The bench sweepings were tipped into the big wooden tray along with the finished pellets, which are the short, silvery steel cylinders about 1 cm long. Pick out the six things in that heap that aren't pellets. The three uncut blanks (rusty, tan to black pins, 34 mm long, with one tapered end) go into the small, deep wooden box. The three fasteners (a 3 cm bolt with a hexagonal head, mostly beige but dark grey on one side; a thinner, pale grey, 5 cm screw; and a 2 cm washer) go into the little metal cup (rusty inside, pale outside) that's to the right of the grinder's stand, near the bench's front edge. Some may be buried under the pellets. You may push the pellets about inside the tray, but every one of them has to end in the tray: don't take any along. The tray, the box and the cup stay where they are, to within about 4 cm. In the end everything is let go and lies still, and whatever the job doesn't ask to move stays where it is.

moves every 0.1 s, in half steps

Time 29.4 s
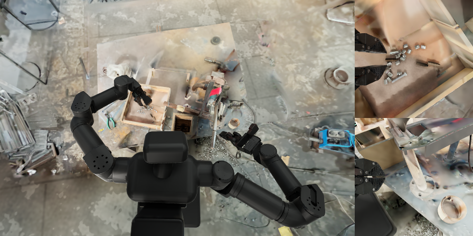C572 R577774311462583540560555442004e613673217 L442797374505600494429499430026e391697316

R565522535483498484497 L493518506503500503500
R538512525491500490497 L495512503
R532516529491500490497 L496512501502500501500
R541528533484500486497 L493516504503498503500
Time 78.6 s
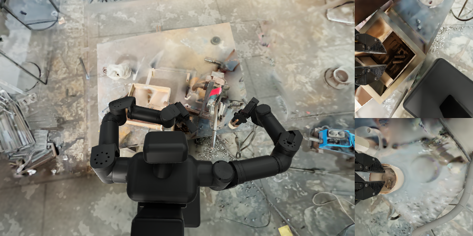C572 R609796336499600500574500433018e617687268 L512781330505600497419502442026e425711324

R481442482511502510500 L465418524503526497500
R468452471516502514500 L455452526505536497500
R464462458519502516500 L445484527504536499500
R464464458519502516500 L447494526504538501500
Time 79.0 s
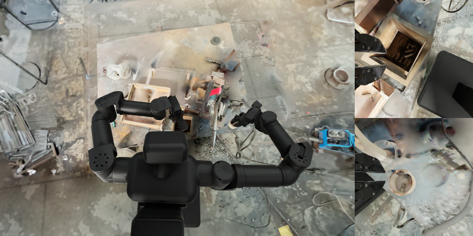C572 R602787330489599511573515433018e619682254 L503772334506600498407505464026e414703325

R462466456517504518500 L446500524502538501500e450462498
R462468456517504518500 L446504524502538501500e454464497
R462470456517502516500 L445506527504538501500
R460472457517502516500 L444508525502538501500
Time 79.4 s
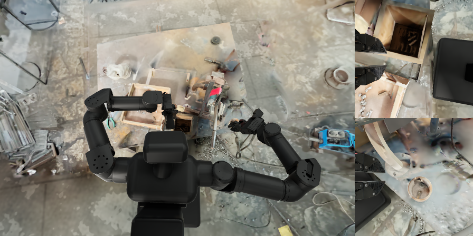C572 R595782323478595522570531435018e619678239 L494773338505600498401505489026e406698324

R455472460519504516500 L447508526502538501500
R453474461517504516500 L449510526502536501500
R445476465517502516500 L450512523502536501500
R444476467517502516500 L450514523502538501500
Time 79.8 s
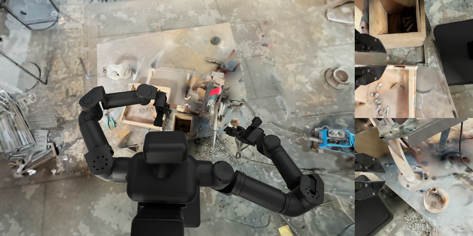C572 R583776315466587535563549440018e616675224 L483776342504600499402504521026e402694323

R438478468517502516500 L450514523502538501500
R437480473517504516500 L452516521502538501500
R434482478517502516500 L454518520502538501500
R433484480515502517500 L454518520502538501500
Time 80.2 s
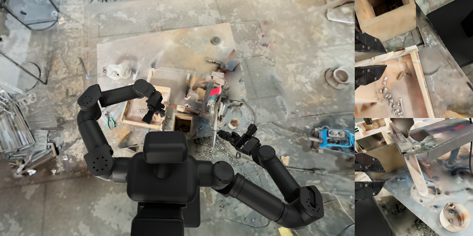C572 R570772311457578546556563446018e611674214 L474779346503600499412503548026e401692323

R431486481515502517500 L456518520500538502500e504508501
R431486481515502517500 L457518519500538500500e506512500
R431486481515504517500 L463518516500538500500
R431486483515504517500 L461518516502538500500
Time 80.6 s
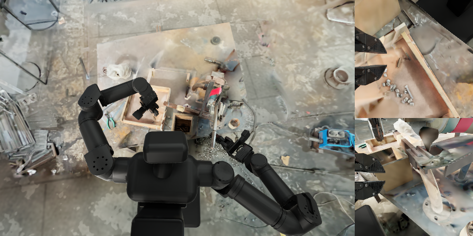C572 R556769307450567555548575453018e608675207 L464783350502600500429502571026e402693323

R428486486515502517500 L465518515502538500500
R429486487515502517500e483522473 L462516514500538500500
R428486494517502516500e486528479 L466518511500538500500e489492497
R428484502517504518500 L468518510500538500500e483476496
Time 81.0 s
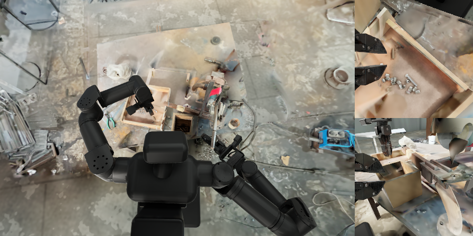C572 R544767306444555562540583461018e606678203 L458787353503600499448502585026e401695323

R428486510515502519500 L466522511500542502500
R429488514515502519500 L467524508500540502500
R432490524517502518500 L470528504500540502500
R431490528518500520500 L470530504500540502500e487462499
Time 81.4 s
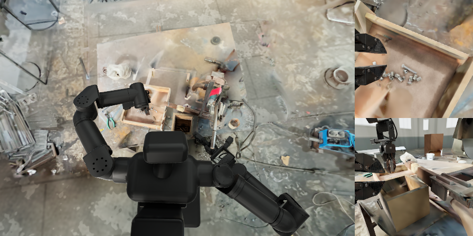C572 R529764310439538569526593473018e607688207 L452793356502600500479501598026e397689322

R435492537517500518500e504580532 L474532503500540502500e494468500
R444494539514500515500e493582522 L474530505501536504500
R463494532511502512500 L484520500500522502500
R472494528511502510500 L489518499500520502500
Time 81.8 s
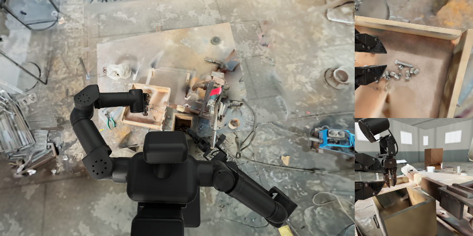C572 R519763315436526572517597481018e607701211 L448798357501600500500500600026e397685322

R475496525508502508500 L492518500500522502500
R477496524508502506500 L491520498499520502500
R481496521508502506500 L496516499498516500500
R487498514 L496510501500510500500
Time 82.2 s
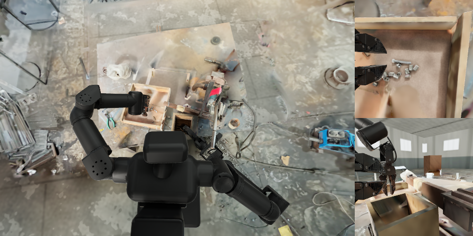C572 R515762319436519574513598486018e604708212 L447802357501600500513500599026e397685322

R490498511 L494508501500508500500
R490498509503500503500 L496508501500508500500
R490498509 L496508499500508502500
R492500510503500503500 L498508499500508502500
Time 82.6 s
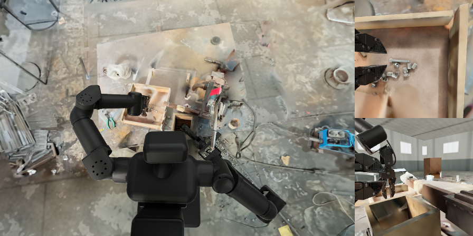C572 R513762321435516574511599487018e602711212 L446803357501600500519500598026e397685322

R492500510 L500508500500508500500
R492500508503500503500 L498508500500508500500
R491500506 L496506501
R497500505
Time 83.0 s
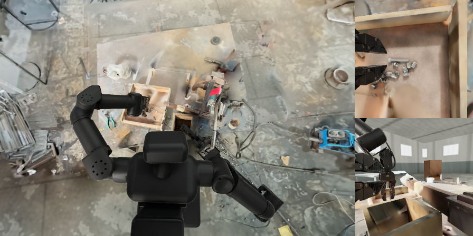C572 R511762322435514574509599489018e601714213 L446805357501600500523499597026e397685322

hold
hold
hold
L500504500500502500492
L500510500500502500492
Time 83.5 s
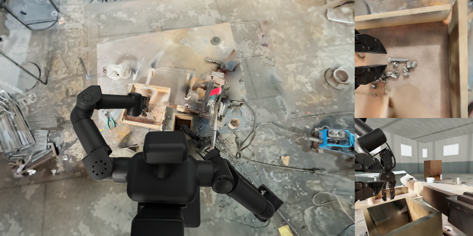C572 R511761322435514574509599489018e601714213 L446805357501600501523499597022e397685322

L500514500500500500493
L501512498
L501512498
L502512500
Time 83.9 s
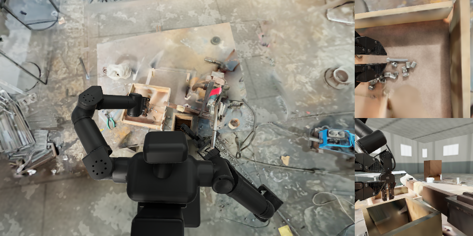C572 R511761322435514575509599489018e601714213 L446807357500600501523499597018e398687323

L500514500
L500512500
L500512498
L501510498
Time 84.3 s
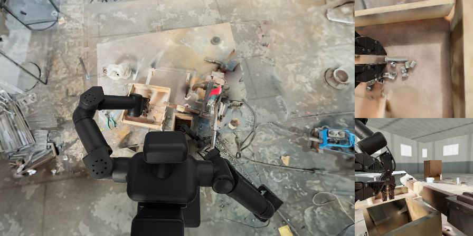C572 R511761322435514575509599489018e601714213 L446809357501600501523499597018e398688323

L501510498
L500508498
L500506498
L500506498
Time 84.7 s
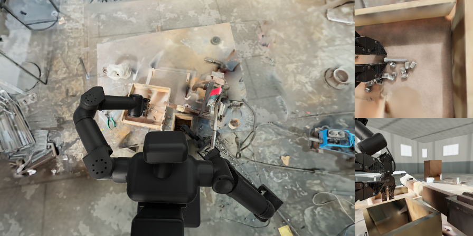C572 R511761322435514575509599489018e601714213 L446810357501600501523499597018e399689323

L500506500
L500506500
L500500500
L500500500
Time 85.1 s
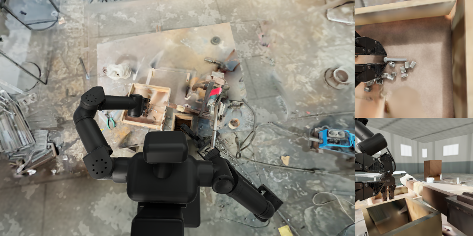C572 R511761322435514575509599489018e601714213 L446811357501600501523499597017e399689323

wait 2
L498498500
L496498501
L490498502
L488498501
L486498502
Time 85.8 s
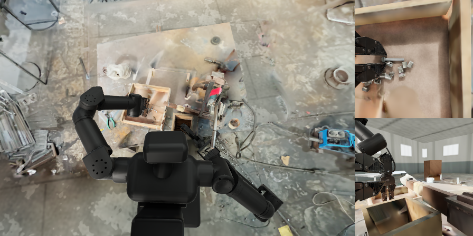C572 R511761322435514575509599489018e601714213 L444810358501600501523499597017e398688322

L486500502
L486500503
L492500502
L497500503
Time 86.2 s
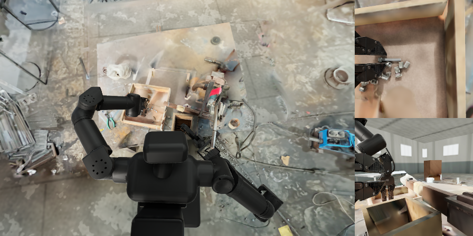C572 R511761322435514575509599489018e601714213 L443810358501600500524499597017e397688322

hold
hold
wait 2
L498502500500500500484
L498502500500500500484
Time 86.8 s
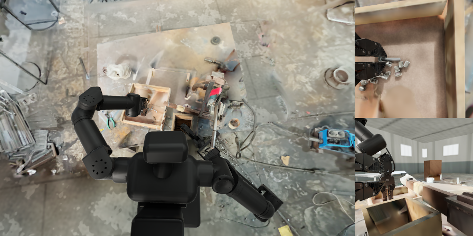C572 R511761322435514575509599489018e601714213 L443810358501600501524499597012e397688322

L500500498500500500489
L500500498500500500492
L500500498500500500492
L500500498500500500492
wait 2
L500474500
L500448500
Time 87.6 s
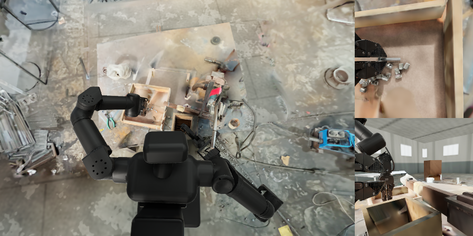C572 R511761322435514575509599489018e601714213 L442808357500600500524500597009e396686321

L501418506
L503406505
L504412509
L506426509
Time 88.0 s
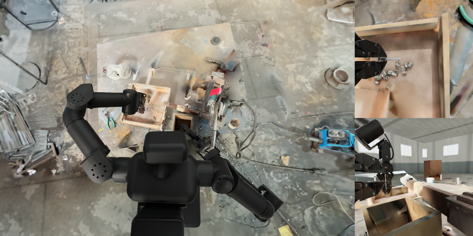C572 R511761322435514575509599489018e601714213 L442792357500600500523500597009e392677320

L504458507
L503482505
L502496501
L502496501
L503496503
L503496503
L502498501
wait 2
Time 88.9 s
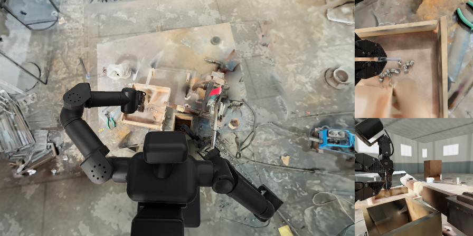C572 R511761322435514575509599489018e601714213 L442788358501600501523499597009e391675319

R495502503500500500516 L502498501500490500492
R489502507500500500516 L505496503498480500492
R481502507500500500513 L509496504496470499492
R479502507500500498505 L509496504496466499492
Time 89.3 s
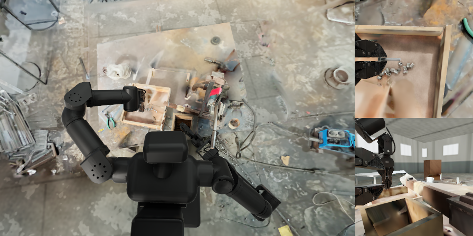C572 R509762324435515575510599489032e599717213 L443787358501600499507501600009e393676320

R478502510 L510494506496464499492
R476500512 L512494505496462499492
R475502515498500500500 L510494506498462499492
R473504515 L509496504498464499492
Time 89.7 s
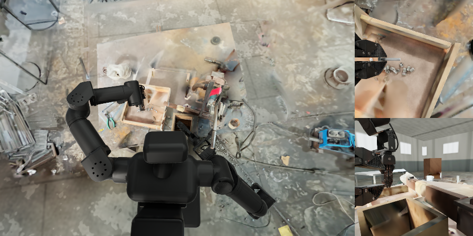C572 R505763326435516575510599487033e596722214 L444786359502600496480504598009e395680321

R469502516498500499500 L509496504496462499492
R469502516 L511496503496462499492
R467500517 L511496503496462499492
R469502516500500498500 L511496503495462497492
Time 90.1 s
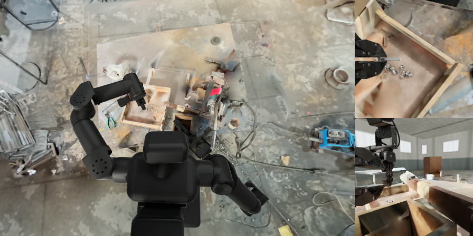C572 R499764330436518574512598486033e591728216 L446784360503600494454507589009e397685322

R469504516 L510496506495462497492e514502507
R467500517498500500500 L507496504496462499492e515492509
R467502517 L501494510497462503492
R467502517500498498500 L502496508496462501492
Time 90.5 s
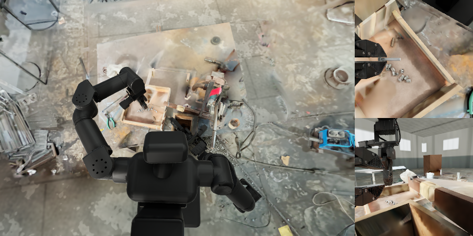C572 R493765333436520574513598485033e586734218 L448783360506600492432510573009e399685323

R469504516 L506496507496462499492
R469502516498500499500e463528508 L505498505496462499492
R469502516e460528506 L503498505494462501492e502486501
R469500516 L499500502493462504492e503484503
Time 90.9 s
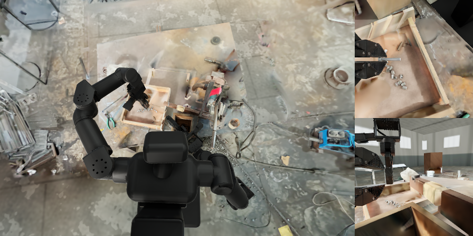C572 R487766336436522574514598483033e579740220 L451782361510599490415513551009e400685324

R469504516500500498500 L494496508494462508492
R467504517 L497498505493462506492
R467502517498500500500 L499498504493464504492
R467502517 L499498504493464504492
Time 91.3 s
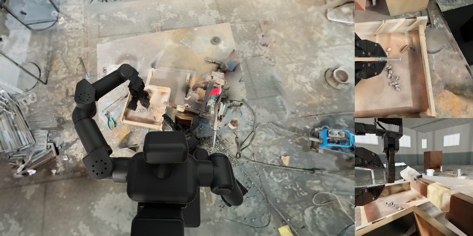C572 R481767340437524574515597482033e574744223 L452780362510599487404513526009e399684324

R469502516498498499500 L497498505493462506492
R469504516 L499498502493462506492
R470504520 L500498500493464504492
R470506518 L500498500493464504492
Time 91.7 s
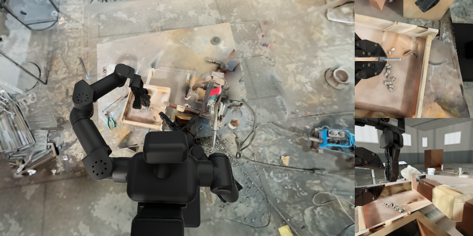C572 R476768343436525573516597481033e568747228 L453779363511598485401511498009e397683322

R472504520500500498500 L502498500493462504492
R472504520 L504496499491462504492
R473504522 L503496497491464504492
R474506521 L505496497493464504492e480512487
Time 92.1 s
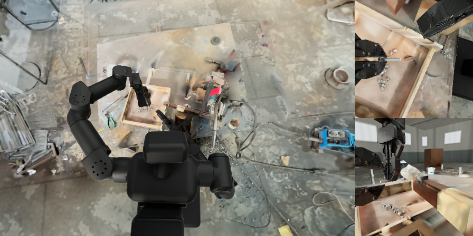C572 R471769348437526573517597481033e563750232 L454778364513598483405507471009e394683321

R476506521 L507494494493464504492e478512485
R478506520 L514494492492464502492
R480506518e498506532 L517492487492464502492
R481506515e502504532 L516492483493464504492
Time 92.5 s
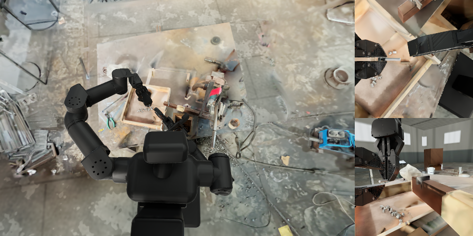C572 R467771351437526573516597480033e561751236 L456776362515597482414504449009e390684318

R489504507 L510494489495480503492
R495502503 L510494489496492501492
R497502503 L508496490498492500492
R497502503 L509496487498492500492
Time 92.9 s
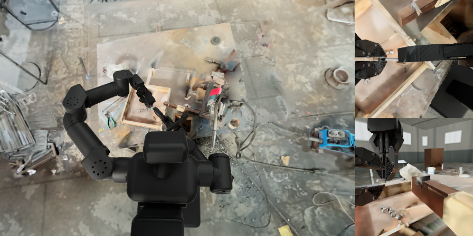C572 R466771353437526573517597481033e561752239 L459775360516597481421501439009e389683318

R494500501e513500517 L508496490498494500492
R494500501e516498521 L508496492498494500492
R496502501 L506496492500494500492
R496502501 L506496492500494500492
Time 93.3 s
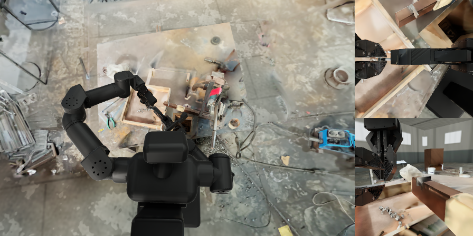C572 R465771353437525573517597481033e562752241 L460775358517597481423500436009e389683317

L505498495
hold
hold
hold
hold
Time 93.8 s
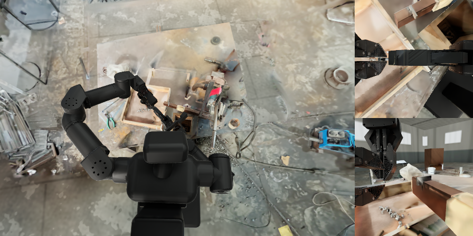C572 R465771353437526573517597481033e562752242 L461774358517597481424500435009e388683317

R500500500498500500467
R500500500498500500467
R500498500500500500476
R500496502500500500494
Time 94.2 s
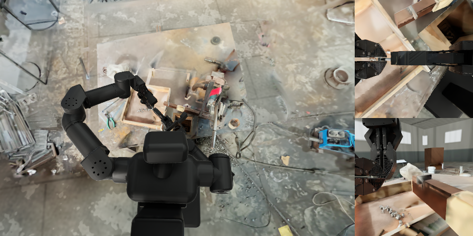C572 R465772353437526573517596480005e562752242 L461774358517597481424500434009e388683317

R500498502500500500495
R500498500500500500495
R500498500500500500495
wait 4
L500500498498500500518
L500500498498500500518
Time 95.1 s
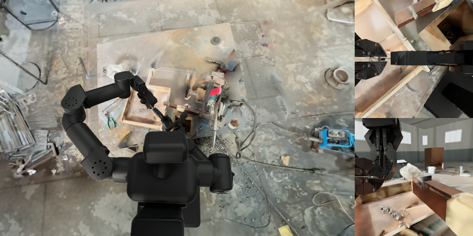C572 R465771353437526573517596480005e562752242 L461774358517597481425500434011e388683317

L500500500500500500515
R500504500 L502500500500500500506
R500504500
R502504500
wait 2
L497498503
L492496508
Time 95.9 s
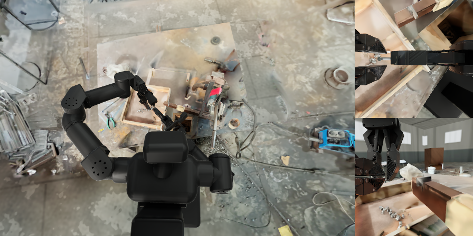C572 R465771353437526573517597480005e563752241 L460774358517597480425500434026e388683317

R525496483502500501496 L490494511
R549490467 L489492513
R539496474 L494494510
R537494474502500501496 L495494512
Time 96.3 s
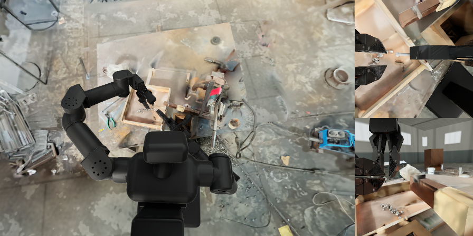C572 R472770349436524573516597481005e570749237 L459774359517597480425499434026e388682317

R549488465 L493494512
R563492457503500503495 L491494513
R540494471 L494494510
R540496471 L496500507502502501500
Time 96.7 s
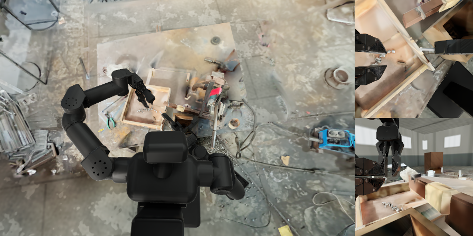C572 R481768342436522573514598483005e579743230 L457773361516597480424499434026e388682317

R551486464502500501495 L497506505505502503500
R564488459504500501495 L497510505
R542496473 L498508500
R540496471500500502495e526466466 L500510498502502501500
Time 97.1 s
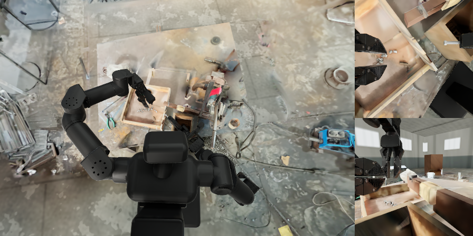C572 R491766336435519574513598486005e588736225 L457775362515597482424500435026e389683317

R551488464503502503496e536454462 L501516496505504503500
R563492457502502501495 L502518493
R540498469 L502512493
R540498469 L501512496502502501500
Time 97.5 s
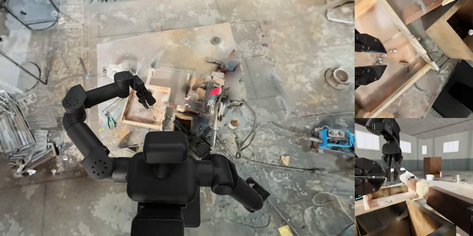C572 R500764330436517575511599487005e596726219 L457777361514598484423500436026e389683317

R551492464 L503516495
R561494455497498497495 L504520491502502501500
R540500469 L502514493
R539502467495498495495e525444485 L502512493500502502500
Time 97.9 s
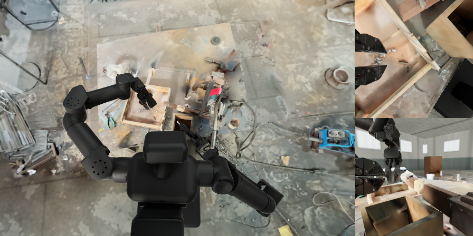C572 R510763323435519574513598486005e604713218 L457780360512598485422500437026e389684317

R550500460492500494495e531424486 L503514495503504503500
R558500452489500490495 L502518493
R537502466492498494495 L502512493e497514497
R536506464489498490495 L501514496502502501500e497514497
